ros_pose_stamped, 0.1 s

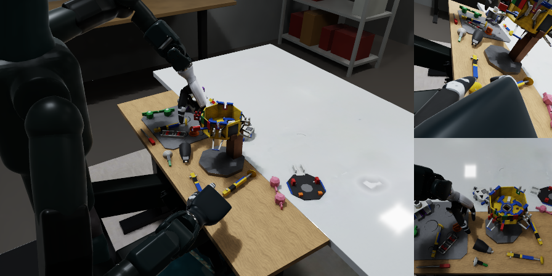R 310 -206 82, 40 84 -36, 89 -27 36, 23, tips -30 60 214, -22 99 207, -28 67 143, -46 80 131, -69 90 130. L 432 78 103, -38 -33 -87, 92 -22 -32, 61, tips 3 51 219, -2 129 214, 16 74 153, 34 84 140, 58 94 142. Camera -34 -789 747, 42 69 -58, 85 -52 -1
right_pose: {position: {x: 0.3100, y: -0.2057, z: 0.0822}, orientation: {x: -0.597, y: -0.569, z: -0.528, w: 0.203}}
right_gripper: {position: 0.0227}
right_thumb: {thumb_x: -0.0300, thumb_y: 0.0599, thumb_z: 0.2137}
right_index: {index_x: -0.0223, index_y: 0.0993, index_z: 0.2070}
right_middle: {middle_x: -0.0279, middle_y: 0.0668, middle_z: 0.1432}
right_ring: {ring_x: -0.0458, ring_y: 0.0799, ring_z: 0.1308}
right_little: {little_x: -0.0692, little_y: 0.0896, little_z: 0.1300}
left_pose: {position: {x: 0.4316, y: 0.0784, z: 0.1035}, orientation: {x: 0.738, y: 0.623, z: -0.258, w: 0.004}}
left_gripper: {position: 0.0612}
left_thumb: {thumb_x: 0.0032, thumb_y: 0.0509, thumb_z: 0.2190}
left_index: {index_x: -0.0018, index_y: 0.1294, index_z: 0.2138}
left_middle: {middle_x: 0.0157, middle_y: 0.0735, middle_z: 0.1529}
left_ring: {ring_x: 0.0342, ring_y: 0.0842, ring_z: 0.1405}
left_little: {little_x: 0.0582, little_y: 0.0942, little_z: 0.1422}

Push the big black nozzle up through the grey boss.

right_pose: {position: {x: 0.3098, y: -0.2068, z: 0.0824}, orientation: {x: -0.596, y: -0.566, z: -0.532, w: 0.202}}
right_gripper: {position: 0.0301}
right_thumb: {thumb_x: -0.0302, thumb_y: 0.0608, thumb_z: 0.2136}
right_index: {index_x: -0.0223, index_y: 0.0988, index_z: 0.2069}
left_pose: {position: {x: 0.4242, y: 0.0771, z: 0.0818}, orientation: {x: 0.711, y: 0.645, z: -0.281, w: -0.010}}
left_gripper: {position: 0.0670}
left_thumb: {thumb_x: 0.0033, thumb_y: 0.0514, thumb_z: 0.2190}
